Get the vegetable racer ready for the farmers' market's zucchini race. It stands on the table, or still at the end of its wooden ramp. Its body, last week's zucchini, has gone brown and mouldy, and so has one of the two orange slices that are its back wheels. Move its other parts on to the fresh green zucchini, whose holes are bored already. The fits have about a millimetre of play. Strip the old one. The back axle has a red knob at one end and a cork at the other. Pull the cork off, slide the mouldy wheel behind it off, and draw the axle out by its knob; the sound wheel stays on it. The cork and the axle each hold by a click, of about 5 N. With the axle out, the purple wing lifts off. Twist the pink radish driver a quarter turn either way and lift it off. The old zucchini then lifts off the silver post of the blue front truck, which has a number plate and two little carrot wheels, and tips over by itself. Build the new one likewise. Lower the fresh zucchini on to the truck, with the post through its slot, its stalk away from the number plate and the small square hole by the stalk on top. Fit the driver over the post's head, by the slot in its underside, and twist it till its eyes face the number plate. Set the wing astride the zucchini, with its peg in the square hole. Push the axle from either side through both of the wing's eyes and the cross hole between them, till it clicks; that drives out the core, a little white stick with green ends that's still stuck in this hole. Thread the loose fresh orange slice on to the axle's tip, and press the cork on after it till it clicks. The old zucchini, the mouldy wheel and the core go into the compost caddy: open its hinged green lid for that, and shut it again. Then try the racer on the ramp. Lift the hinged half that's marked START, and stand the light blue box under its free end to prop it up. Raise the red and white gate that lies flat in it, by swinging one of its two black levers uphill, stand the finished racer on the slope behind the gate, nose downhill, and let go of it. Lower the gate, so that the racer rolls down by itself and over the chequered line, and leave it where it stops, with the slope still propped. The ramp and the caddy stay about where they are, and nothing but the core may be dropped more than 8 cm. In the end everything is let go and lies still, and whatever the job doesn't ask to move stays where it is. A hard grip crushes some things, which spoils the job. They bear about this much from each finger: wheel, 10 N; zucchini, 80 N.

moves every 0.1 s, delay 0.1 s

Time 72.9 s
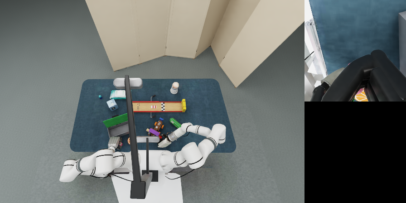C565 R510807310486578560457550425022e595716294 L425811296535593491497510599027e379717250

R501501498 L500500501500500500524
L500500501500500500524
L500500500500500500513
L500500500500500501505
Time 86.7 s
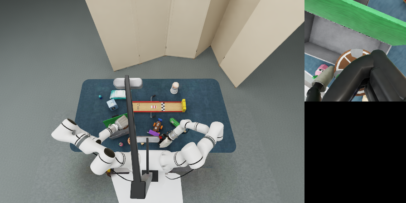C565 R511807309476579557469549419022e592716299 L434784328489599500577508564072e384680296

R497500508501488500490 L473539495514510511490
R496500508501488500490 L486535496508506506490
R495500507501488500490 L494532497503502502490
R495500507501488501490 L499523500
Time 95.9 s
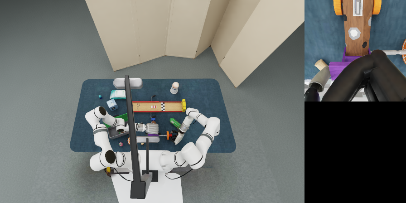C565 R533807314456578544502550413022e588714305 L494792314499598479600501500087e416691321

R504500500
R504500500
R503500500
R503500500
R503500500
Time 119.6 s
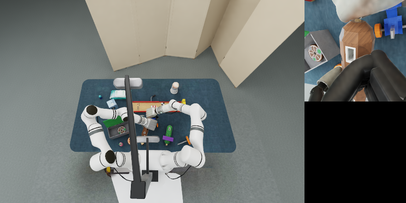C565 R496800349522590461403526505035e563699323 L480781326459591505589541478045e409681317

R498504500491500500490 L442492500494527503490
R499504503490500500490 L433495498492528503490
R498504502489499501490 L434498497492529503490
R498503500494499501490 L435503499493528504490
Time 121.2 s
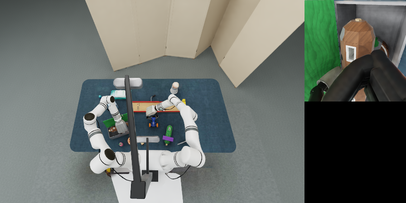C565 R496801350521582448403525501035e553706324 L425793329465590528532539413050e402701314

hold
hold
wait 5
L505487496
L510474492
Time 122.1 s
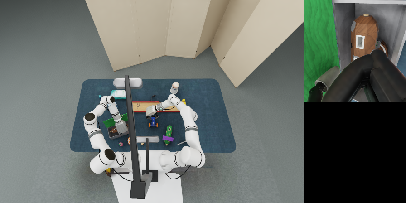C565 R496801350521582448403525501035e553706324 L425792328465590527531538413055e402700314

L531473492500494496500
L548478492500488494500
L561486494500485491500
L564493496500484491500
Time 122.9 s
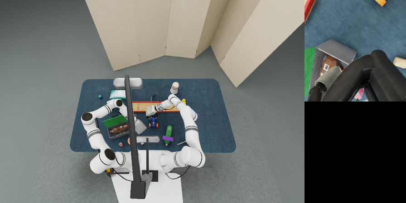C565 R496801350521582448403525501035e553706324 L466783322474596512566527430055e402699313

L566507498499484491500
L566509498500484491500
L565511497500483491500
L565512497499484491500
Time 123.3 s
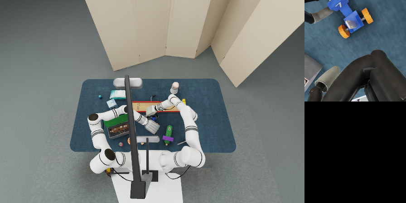C565 R496801350521582448403525501035e553706324 L494786321484599505584516449055e408707315

L560515498499485492500
L556516498500486493500
L547517499500488494500
L540516499500490494500
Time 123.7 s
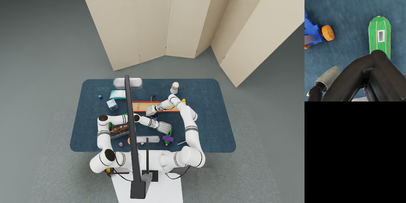C565 R496801350521582448403525501035e553706324 L518792320494600501595506468055e418717315

L528516499499493496500
L520516498499495498500
L510509500
L503502500
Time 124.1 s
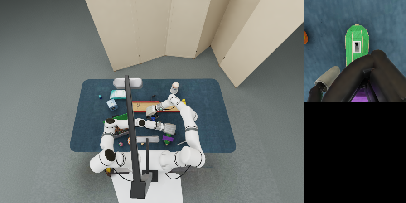C565 R496801350521582448403525501035e553706324 L528798319499600499597501477055e425725313

hold
hold
L500512501501500499500
L501525502
L500526498
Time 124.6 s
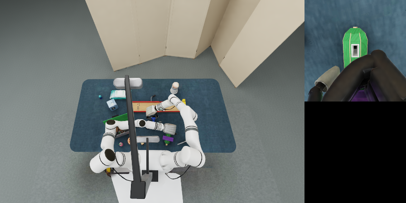C565 R496801350521582448403525501035e553706324 L529802320500600502597501477055e426728310

L501519497
L501510499499500500466
L500502500499500500466
L500499500500500500487
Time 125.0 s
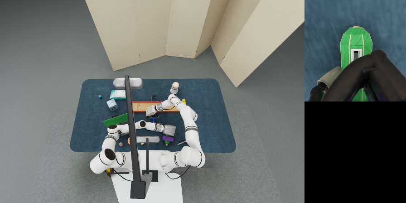C565 R496801350521582448403525501035e553706324 L529809320500600500597501477043e428735305

L501499500500500500487
L501499501500500499487
hold
Le500497503
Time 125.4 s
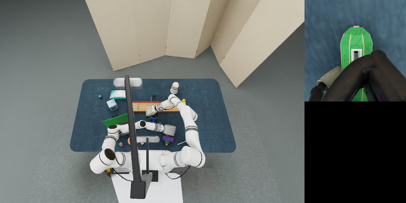C565 R496801350521582448403525501035e553706324 L529809320500600501597500476043e429735305

Le500497503
hold
hold
hold
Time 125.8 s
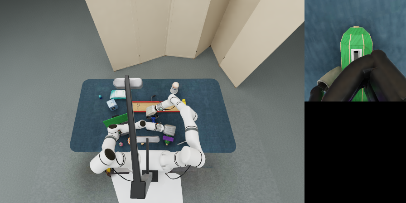C565 R496801350521582448403525501035e553706324 L529809320500600500597500477043e428735305

hold
hold
hold
hold
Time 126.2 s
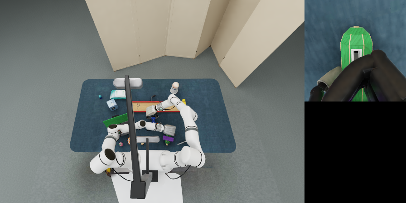C565 R496801350521582448403525501035e553706324 L529809320500600500597500477043e428734306

hold
L500486500
L500472500
L486459499501498500490
L471453497500495500490
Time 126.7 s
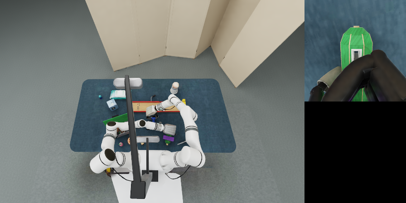C565 R496801350521582448403525501035e553706324 L528801319501600498598499478043e425728310

L457458506499492501490
L450465515498491501490
L449477522498490500490
L453485522498491500490
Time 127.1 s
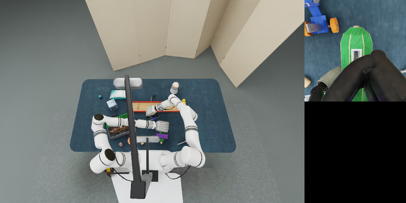C565 R496801350521582448403525501035e553706324 L511785321500600496599499488043e409710314

L461496520498493500490
L469504519498494499490
L481511513498496499490
L492514507
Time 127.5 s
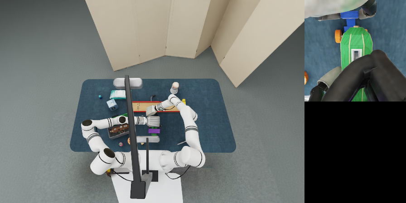C565 R496801350521582448403525501035e553706324 L496784330501600494600499498043e396711306

L499508500
L500503499
hold
hold
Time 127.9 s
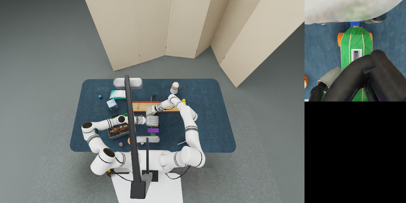C565 R496801350521582448403525501035e553706324 L495787331502600493600498499043e395715303

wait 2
L499500500
L498500501
L498502501
L499504500
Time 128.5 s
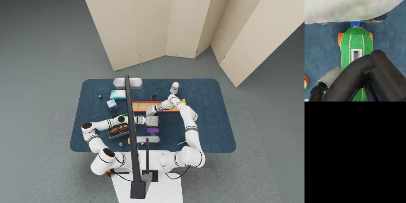C565 R496801350521582448403525501035e553706324 L495787331502600493600498499043e395716303

L500505499
L500505499
L500505499
L500505499
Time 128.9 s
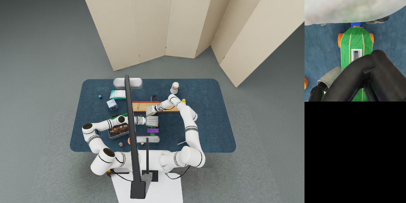C565 R496801350521582448403525501035e553706324 L495789331502600493600498499043e396717302

L500505499
L500505499
L500503499
hold
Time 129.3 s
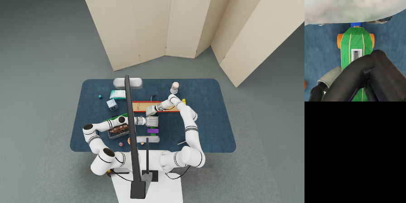C565 R496801350521582448403525501035e553706324 L495791331502600493600498499043e396719301

hold
hold
L500501500499500501490
L501503500
L501507500
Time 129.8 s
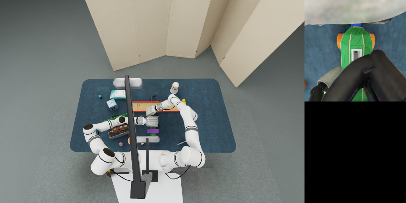C565 R496801350521582448403525501035e553706324 L495791331501600493600499499043e396719301

L500512499
L500514498
L500513499
L501513499
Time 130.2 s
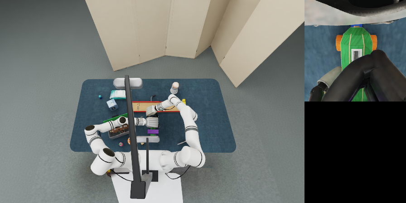C565 R496801350521582448403526501035e553706324 L495796331501600493600499499043e398723300

L501513499
L500512499
L500511499
L501506499
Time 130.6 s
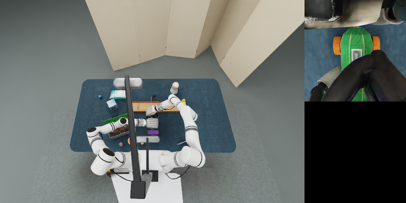C565 R496801350521582448403526501035e553706324 L495801330501600493600499499043e399727298

hold
hold
hold
R501500500500500500524
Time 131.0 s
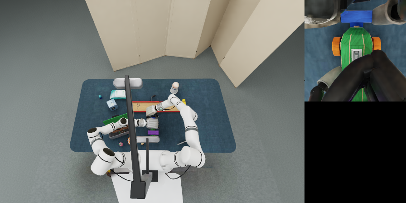C565 R496801350521582447403525501035e553706324 L495802330501600493600499499043e400728298

R500500500500500500524
R500500500500500500513
R500501500500500500505
hold
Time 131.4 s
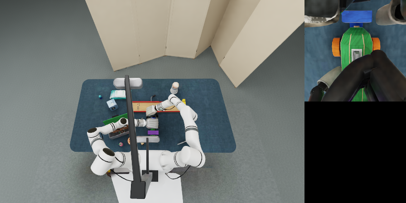C565 R496801350521582448403526501047e553706324 L495802330501600492600499499043e400728298

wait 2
R497488507
R494477515
R510471512498509497500
R528471503496519494500
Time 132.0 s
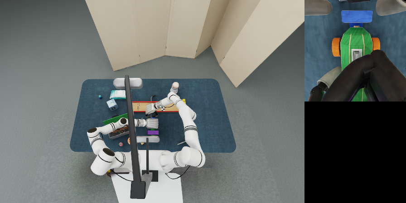C565 R495796353520581446404526503047e553702324 L495802330501600492600499499043e400728298

R551481493497525491500
R561489486497528490500
R566496479496529490500
R564498478496528491500
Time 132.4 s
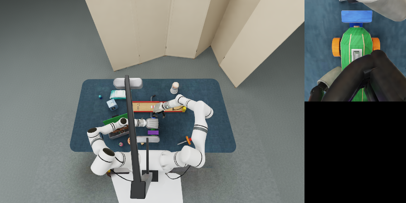C565 R514789348508575435414538534047e570683321 L495802330501600492600499499043e400728298

R563500476495527491496
R562502475495527491500
R561503473495526491500
R561504472495526491500
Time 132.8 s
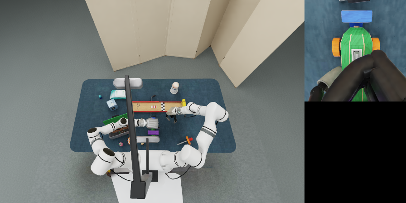C565 R538789338490570430438551560047e582672313 L495802330501600492600499499043e400728298

R559506471496526491500
R559508469495525492500
R554509468495524493500
R550509470496523493500
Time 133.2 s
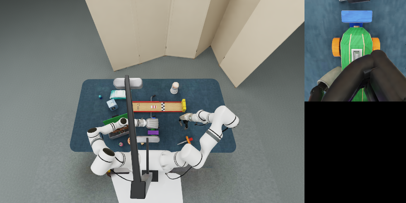C565 R562792326473568432469561573047e589667304 L495802330501600492600499499043e400728298

R539510471496519494500
R534511474497516494500
R521511478498512496500
R514510481498509497500e504506499
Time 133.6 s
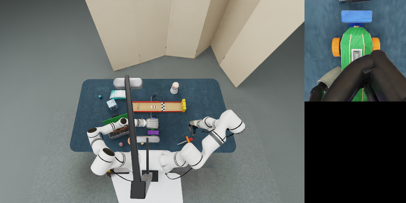C565 R577796315461568437493566575047e595668299 L495802330501600492600499499043e400728298

R504506489499504499500e499503503
R503502495
hold
hold
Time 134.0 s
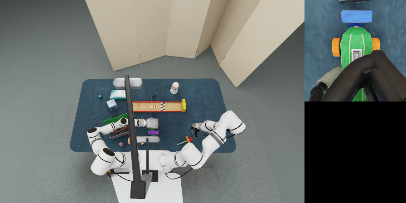C565 R580798312459567439499567574047e596670298 L495802330501600492600499499043e400728298

hold
R497506494
R493512490
R490514486
R490514487
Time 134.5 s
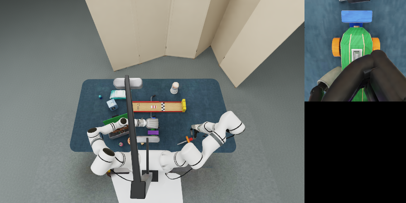C565 R578801309459568439499567574047e596672299 L495802330501600492600499499043e400728298

R492511489
R494509492
R497505496500500500462
R498501498499500500462
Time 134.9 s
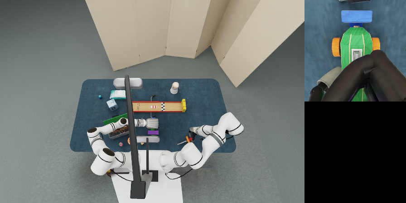C565 R575805305459567439499567574034e598677299 L495802330501600492600499499043e400728298

R499500500500500500490
R499500500500500500491
R500500499500500500491
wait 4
R494487502499503502490
R487475504498505504490
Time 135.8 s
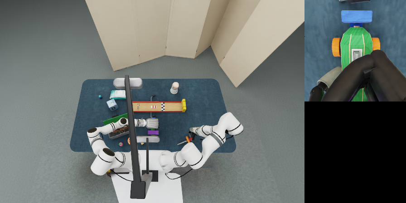C565 R575804305458567438499568574022e597677299 L495802330501600492600499499043e400728298

R466483513496511510490
R447496518494518516490
R440507518494516516490
R444514515495513513490
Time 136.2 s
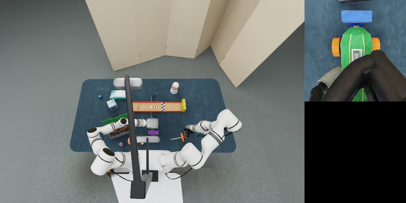C565 R559800310437555445502572569022e594674303 L495802330501600492600499499043e400728298

R451512511497509509490
R457509507498507506490
R467505505499504503490
R474502503499501502490
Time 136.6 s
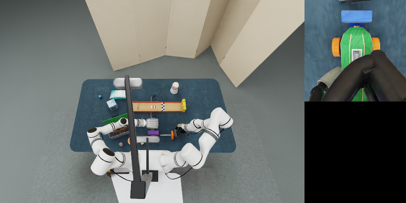C565 R540804314424544452502575566022e590683309 L495802330501600492600499499043e400728298

R486500502
R494500501
hold
hold
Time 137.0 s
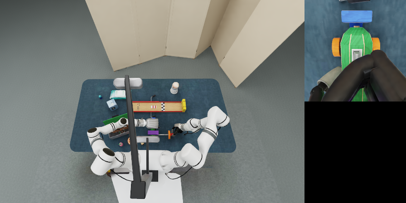C565 R535804314424543452501576565022e587685311 L495802330501600492600499499043e400728298

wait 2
R501500500500501501490
R501501499500502502490
R497501499
R492500501
R489500501
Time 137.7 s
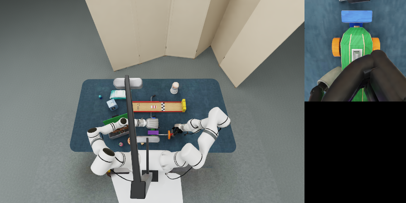C565 R535805314422542453502576565022e588686311 L495802330501600492600499499043e400728298

R488499500
R493499499
R497500499
hold
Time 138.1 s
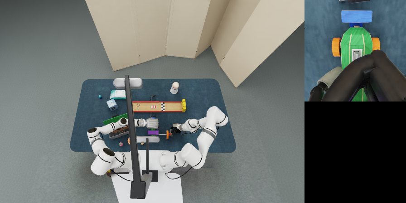C565 R532804314422542453501576565022e586686312 L495802330501600492600499499043e400728298

hold
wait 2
R495500500
R491500500
R489499500
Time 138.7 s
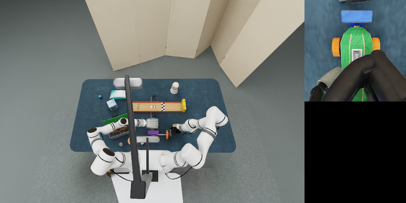C565 R531805314422542453502576565022e586687313 L495802330501600493600499499043e400728298

R487499500
R485498500
R483498499 L502498498
R477497499 L504497498
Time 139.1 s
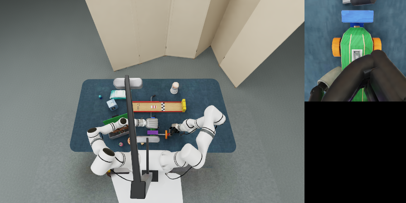C565 R528805315423543454503576565022e583688315 L494803331500600493600500499043e400728298

R479499499 L502499500
R478499500
R478500500
R478500501
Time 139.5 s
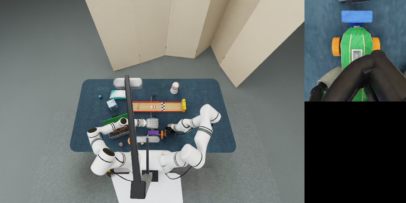C565 R519805314422542453502576565022e578689318 L495802330501600492600499499043e400728298

R479500501
R481499501
R484500501
R491500501
